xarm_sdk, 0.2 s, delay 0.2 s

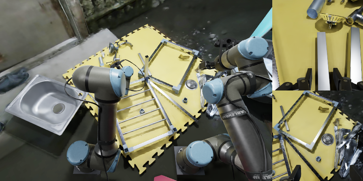R 369 -366 435, 48 0 -88, -1 -100 0, 87. L 642 190 20, 50 40 -77, 62 -79 0, 42. Camera -161 -1 1072, 53 2 -85, 1 -100 -1
right.set_servo_cartesian([369.2, -366.4, 434.6, 180.0, -28.5, -0.5])
right.set_gripper_position(849)
left.set_servo_cartesian([642.3, 190.3, 19.9, -179.7, -39.9, 37.8])
left.set_gripper_position(410)

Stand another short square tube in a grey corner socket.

right.set_gripper_position(850)
left.set_servo_cartesian([637.9, 186.7, 21.4, -179.8, -40.0, 37.9])
